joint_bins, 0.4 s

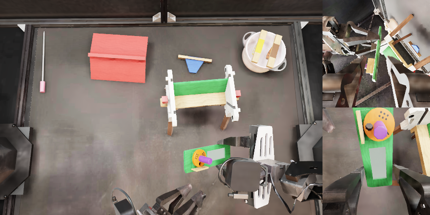R joints 12 -21 46 -35 35 32, 6 -126 167, 20 60 -77, 97 -4 22, 46. L joints -32 31 5 -90 -76 -1, -69 -60 178, 75 -65 -14, 27 49 -83, 33. Camera 4 -1 705, 20 1 -98, -1 -100 -1

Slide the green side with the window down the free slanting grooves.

128 128 128 128 128 128 1 128 146 104 111 99 142 147
